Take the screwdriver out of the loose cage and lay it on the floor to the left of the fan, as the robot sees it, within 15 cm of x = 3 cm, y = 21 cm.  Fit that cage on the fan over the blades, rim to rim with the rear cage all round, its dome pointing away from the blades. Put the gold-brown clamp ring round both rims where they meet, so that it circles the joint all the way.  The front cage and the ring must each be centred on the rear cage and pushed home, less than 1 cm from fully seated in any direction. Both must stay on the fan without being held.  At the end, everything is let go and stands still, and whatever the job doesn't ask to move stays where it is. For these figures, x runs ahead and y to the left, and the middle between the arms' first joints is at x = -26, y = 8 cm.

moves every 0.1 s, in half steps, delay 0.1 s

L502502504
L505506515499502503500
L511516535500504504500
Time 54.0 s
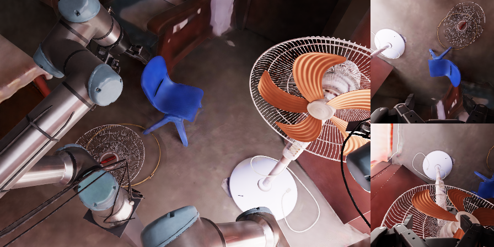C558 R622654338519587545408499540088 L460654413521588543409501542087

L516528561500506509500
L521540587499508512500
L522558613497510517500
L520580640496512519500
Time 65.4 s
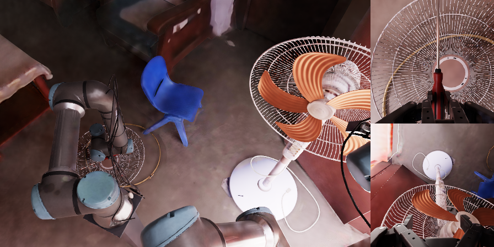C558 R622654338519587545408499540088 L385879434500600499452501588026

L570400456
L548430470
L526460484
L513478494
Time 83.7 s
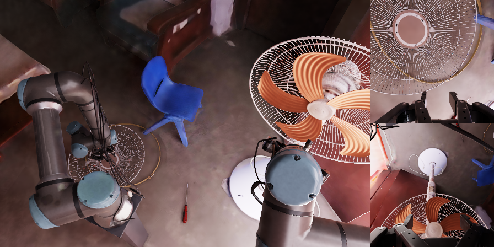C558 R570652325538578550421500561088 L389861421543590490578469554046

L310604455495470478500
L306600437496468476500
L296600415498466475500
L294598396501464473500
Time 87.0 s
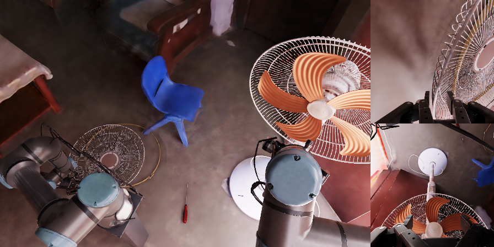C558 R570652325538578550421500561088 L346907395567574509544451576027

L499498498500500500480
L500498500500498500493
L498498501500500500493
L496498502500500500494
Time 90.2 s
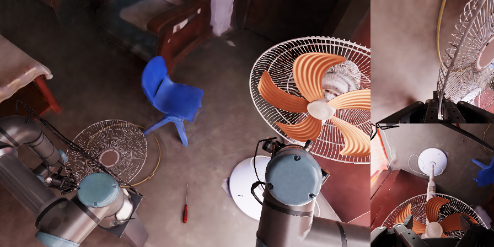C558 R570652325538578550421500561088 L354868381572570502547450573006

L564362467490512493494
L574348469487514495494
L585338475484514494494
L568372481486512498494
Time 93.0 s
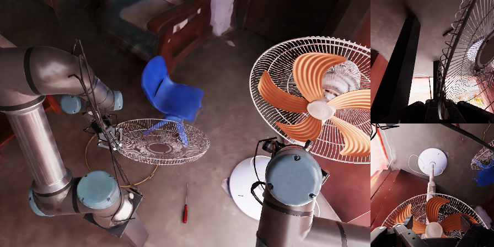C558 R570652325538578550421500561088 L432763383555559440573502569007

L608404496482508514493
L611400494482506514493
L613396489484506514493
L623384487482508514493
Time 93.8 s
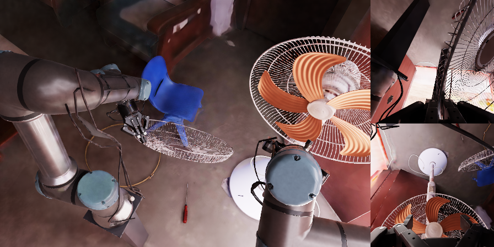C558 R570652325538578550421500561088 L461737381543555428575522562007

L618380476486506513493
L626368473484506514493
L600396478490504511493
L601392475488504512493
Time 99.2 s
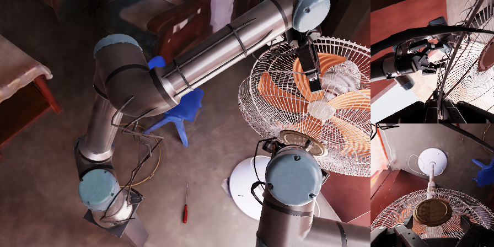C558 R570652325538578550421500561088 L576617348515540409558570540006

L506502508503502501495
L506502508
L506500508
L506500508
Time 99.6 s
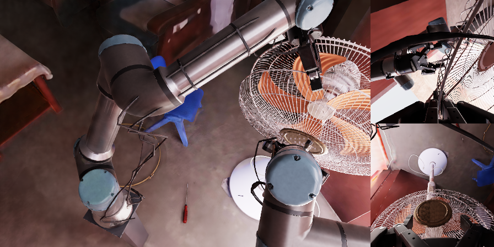C558 R570652325538578550421500561088 L576617349514540410558570540006

L506500508501502502495
L505502507
L505502507504500500495
L505502507509500496495
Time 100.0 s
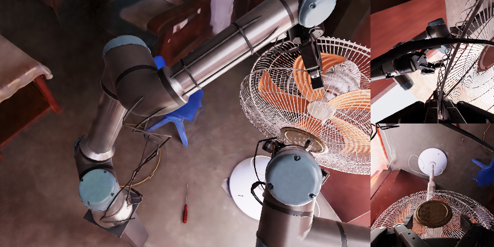C558 R570652325538578550421500561088 L577617350513541410558570540006

L505502507508498494495
L504502505511498491495
L503500503515496489495
L502500504518496487494
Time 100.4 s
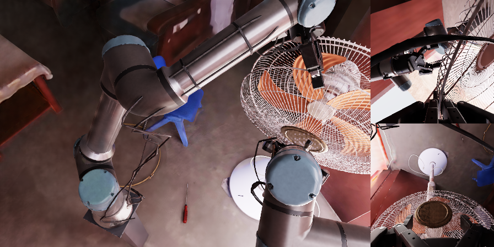C558 R570652325538578550421500561088 L578618351515544411559568543006

L502500504520496485494
L501500502520496485493
L501500502520496485492
L501500502514496487491
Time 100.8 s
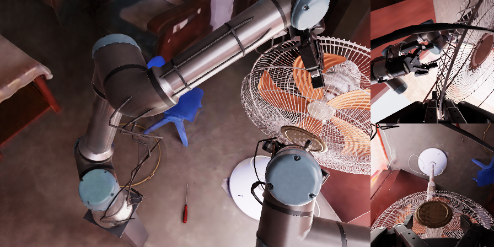C558 R570652325538578550421500561088 L578618351519550415563560550010

L501500502511498491490
L500500500507498495490
hold
hold
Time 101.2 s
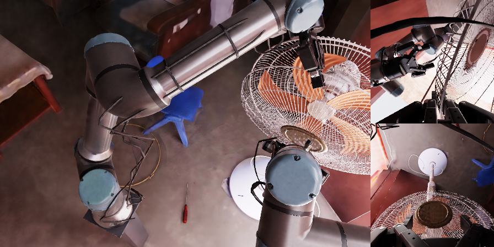C558 R570652325538578550421500561088 L578618351522552418564556552011

hold
hold
hold
hold
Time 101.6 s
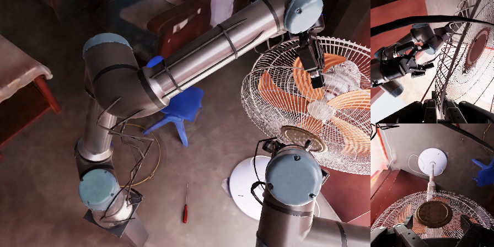C558 R570652325538578550421500561088 L578618351522553418564556553011

hold
hold
L503500503505498496490
L504500505510498493490
L505500507515496489490
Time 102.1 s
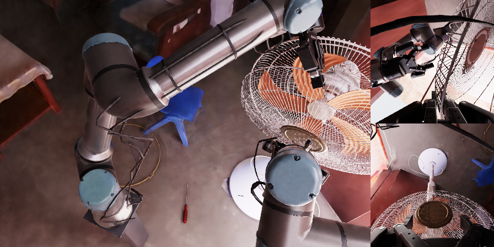C558 R570652325538578550421500561088 L578618351522553418564555554012

L505500507518494487490
L506498508521494484490
L506498508522492481490
L507496510524492481490
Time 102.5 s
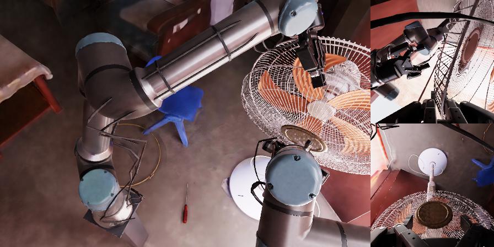C558 R570652325538578550421500561088 L579618352527558423566547559015

L507496510524492481485
L507494510526492480484
L507494510526494480483
L507494510526494480482
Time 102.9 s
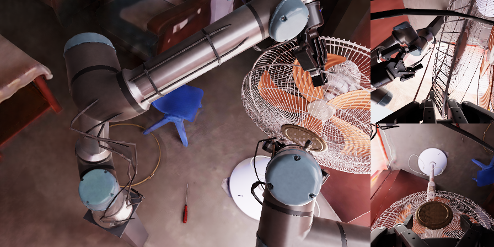C558 R570652325538578550421500561088 L579617353534563430567535565019

L507494510526494480481
L507494510526492480480
L507494510526492480479
L506496508520494485478
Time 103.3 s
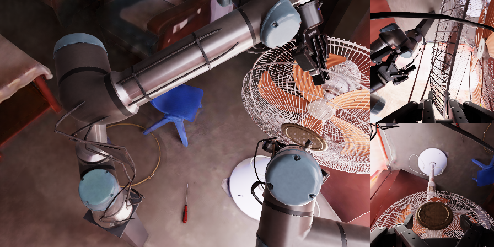C558 R570652325538578550421500561088 L580617354542567438568522570023

L505498507515496489477
L502498504508498494476
L501500502505498496476
hold
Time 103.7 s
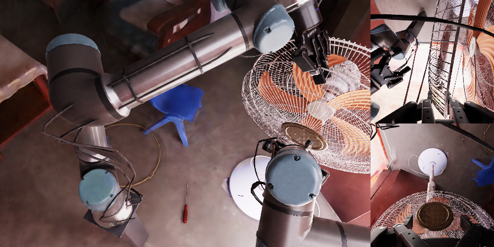C558 R570652325538578550421500561088 L581616355546569444567514573025

hold
hold
hold
hold
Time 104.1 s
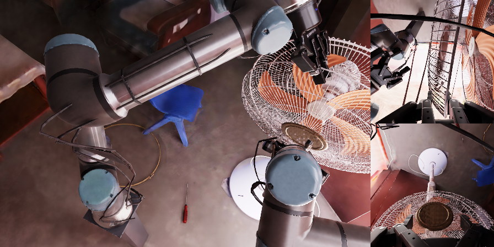C558 R570652325538578550421500561088 L580616355547569445567513573025

hold
L502500504
L504500505
L504500505
L505498507
L505500507
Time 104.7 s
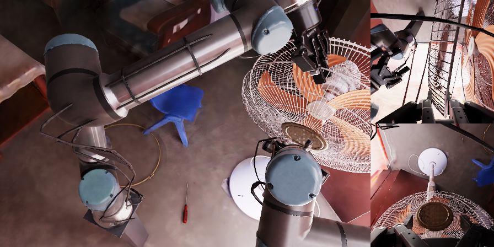C558 R570652325538578550421500561088 L581616355547568445567512573025

L506500508
L506500508
L506500508
L506500508
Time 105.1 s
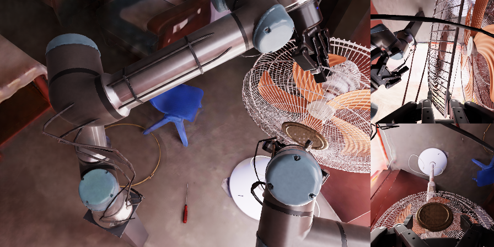C558 R570652325538578550421500561088 L581616356548569445567512573026

L506498508
L506498508
L506498508
L505500507
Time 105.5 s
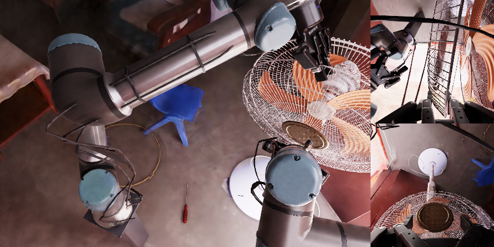C558 R570652325538578550421500561088 L582615357547569445567512573026

L505500507
L505500507
L506500508
L506500508
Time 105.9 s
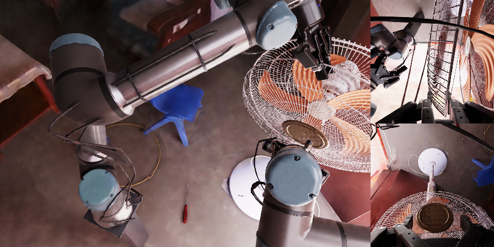C558 R570652325538578550421500561088 L582615357548569445567512573026

L506500508
L505500507
L505500507
L505500507
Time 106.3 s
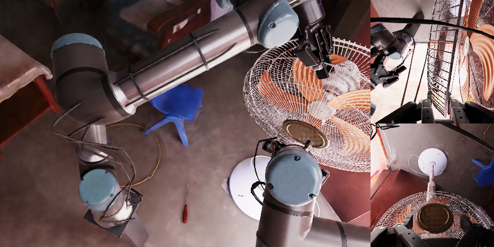C558 R570652325538578550421500561088 L583615358548569445567512573026

L506500508
L506500508
L506500508
L506500508
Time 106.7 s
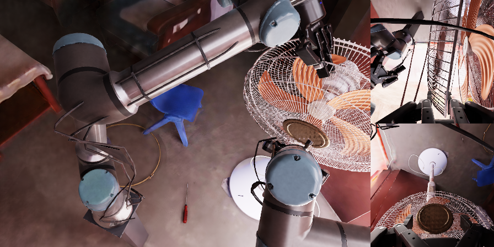C558 R570652325538578550421500561088 L583615359548569445567512573026

L506498508
L506498508
L505498507
L505500507
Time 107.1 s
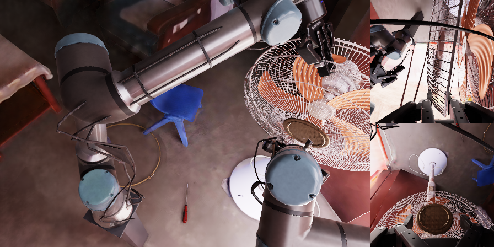C558 R570652325538578550421500561088 L584615360547569445567512573027

L505500507
L505500507
L506500508
L506500508
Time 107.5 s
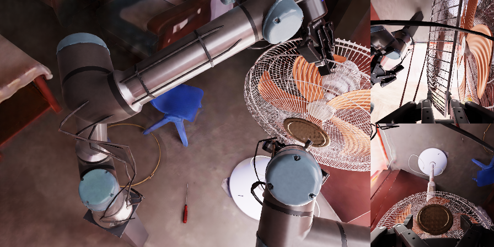C558 R570652325538578550421500561088 L585614360548569445567512573027

L506500508
L506500508
L505500507
L505500507
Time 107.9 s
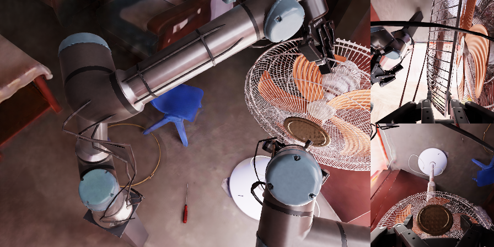C558 R570652325538578550421500561088 L585614361548569445567512573027

L505500507500500500490
L505500507
L506500508
L506500508
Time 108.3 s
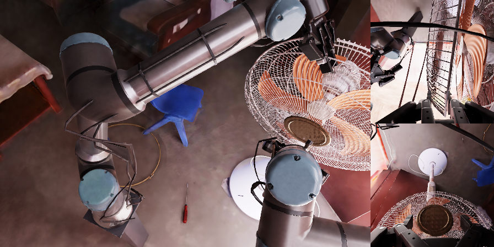C558 R570652325538578550421500561088 L586614362548569445567512573027

L506500508
L506500508
L506500508
L506500508
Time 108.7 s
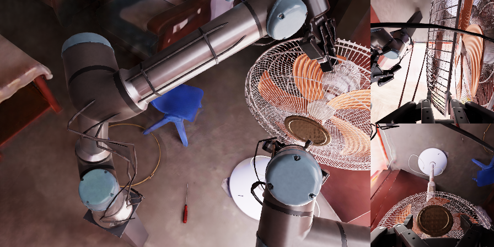C558 R570652325538578550421500561088 L586614363548569445567512573027

L506500508
L506500508
L506500508
L506502508500498500490
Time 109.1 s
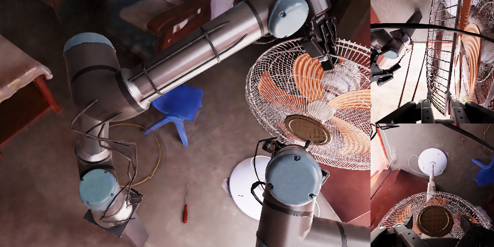C558 R570652325538578550421500561088 L587613364548568445567512573027

L506502508
L506502508
L506502508
L507502510
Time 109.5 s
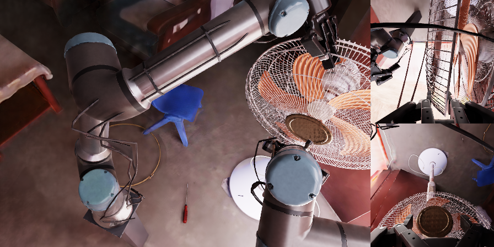C558 R570652325538578550421500561088 L587613364548568445567512573028

L507502510
L507502510
L507502510
L506502508
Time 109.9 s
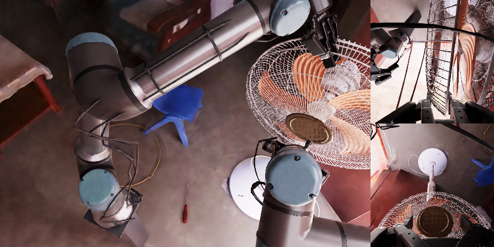C558 R570652325538578550421500561088 L588613365549568445567511574028

L506502508
L506504508
L504504509
L504504509
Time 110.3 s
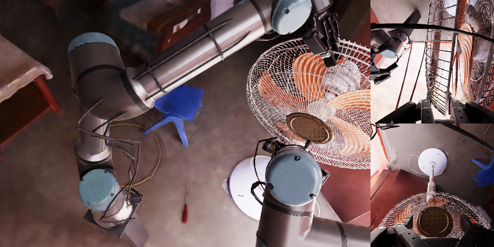C558 R570652325538578550421500561088 L589613366549568445567511574028

L506504508
L506504508
L506502508
L506502508
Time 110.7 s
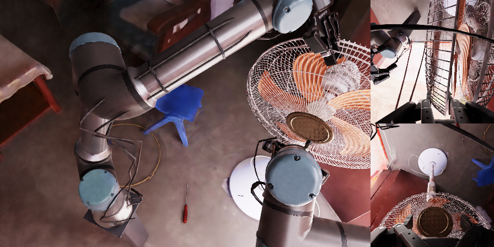C558 R570652325538578550421500561088 L589613367549568446567511574028

L506502508
L506502508
L506504508
L506504508
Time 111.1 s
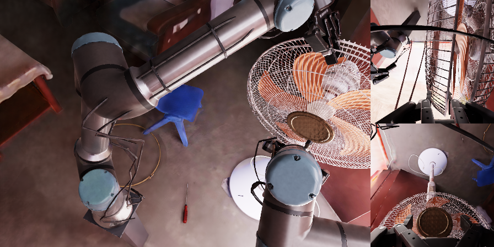C558 R570652325538578550421500561088 L590612367549568446567511574028

L506504508
L506504508498500501490
L506504508
L506502508
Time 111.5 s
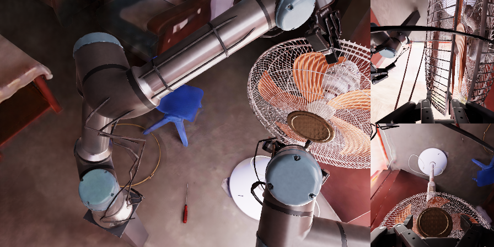C558 R570652325538578550421500561088 L590612368549568445567511574029

L506502508
L506502508
L506502508499502503490
L506502508
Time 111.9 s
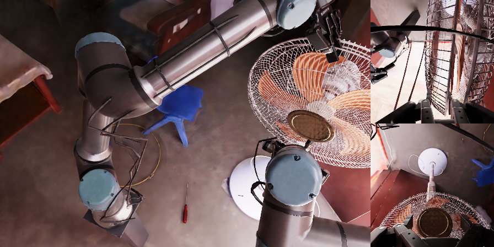C558 R570652325538578550421500561088 L591612369549568445567512574029

L505504507
L502504505
L502504504
L502504504
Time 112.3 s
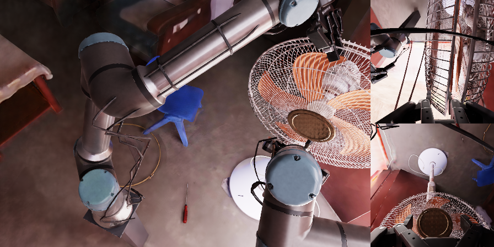C558 R570652325538578550421500561088 L591612369548568445567512573029

L502504504
L501504502
L501504502
L501504502
L501504502
L501504502
L501504502
L501504502
hold
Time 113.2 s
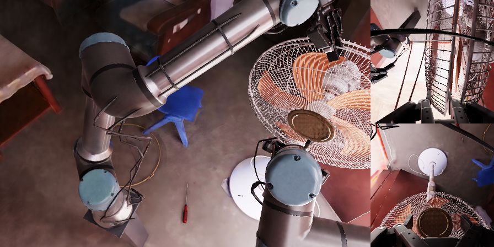C558 R570652325538578550421500561088 L591612370548568445567513573029

hold
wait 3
R503504512
R517516538504500498500
R537534578505500498500
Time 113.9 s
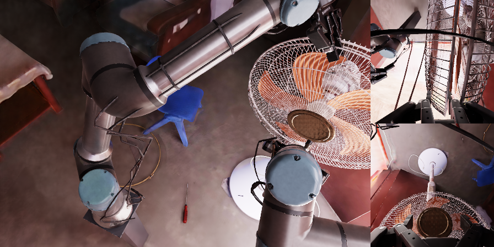C558 R571652325538578550421500561088 L591613370547568445567513573029

R562558615507500497500
R586576639510500493500
R605590644511500491500
R614594633511500491500
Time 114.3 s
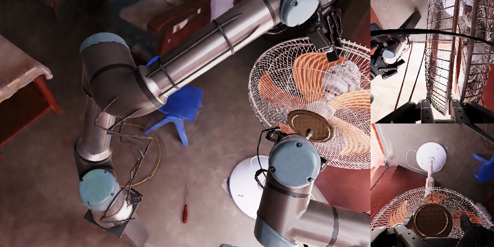C558 R577658337539576552421499561088 L591613370547568445567513573029

R610588609511500491500
R589570579508500492500
R561548549504500494500
R536530528
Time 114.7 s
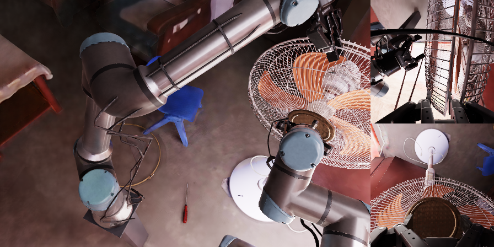C558 R589668351542572555421499561088 L591613370547568445567513573029

R520516515
R510510507
R504506505
R503504501
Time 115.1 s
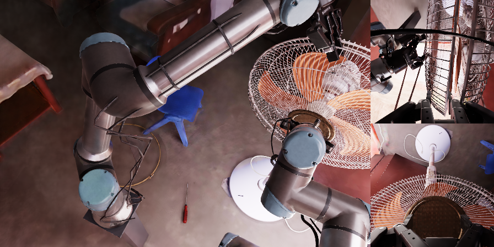C558 R593671354543571556421500561088 L591613370547568445567513573029

hold
R503502501
R503502503
R504502505
R505502507
R505500507
R505500507
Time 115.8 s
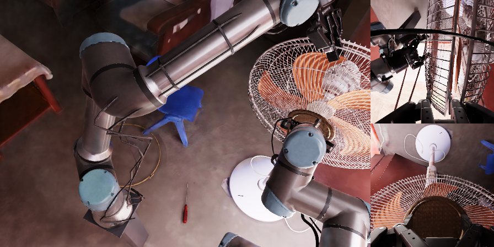C558 R593671354543571556421500561088 L591613370547568445567513573029

R505498507
R506498508
R506498508
R506498508
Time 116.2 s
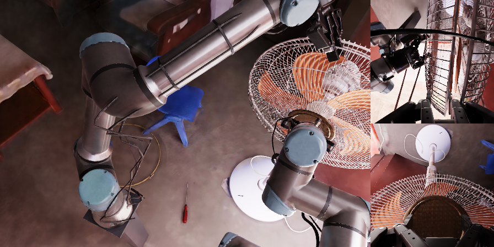C558 R594671355543571556421500561088 L591613370547568445567513573029

R506498508
R506498508
R506498508
R506498508
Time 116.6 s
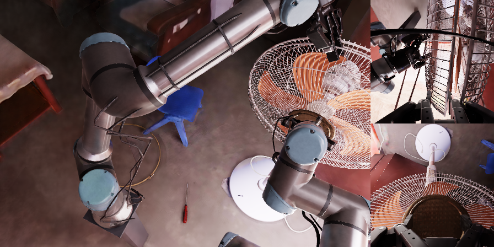C558 R594671356543571556421500561088 L591613370547568445567513573029

R505498507
R504498505
R503498503
R503498503
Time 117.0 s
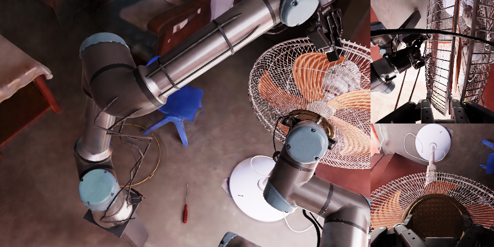C558 R595671357543571556421500561088 L591613370547568445567513573029

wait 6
R501500502
R502500504
R502500504
R502500505
R504500505
